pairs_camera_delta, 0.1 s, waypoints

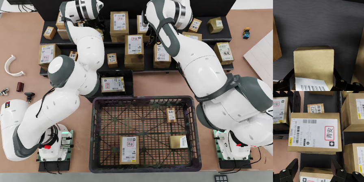R 65 -289 923, -33 34 88, -4 -94 35, 71. L -261 -386 1105, 3 36 93, 99 -17 3, 73. Camera 1040, -1 -34 -94

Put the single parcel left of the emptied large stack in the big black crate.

R: rotation rx=+0.3 ry=+0.1 rz=+0.2 grip=+1 | L: position x=-3 y=-4 z=+7 rotation rx=+1.0 ry=-1.1 rz=+0.8 grip=-7
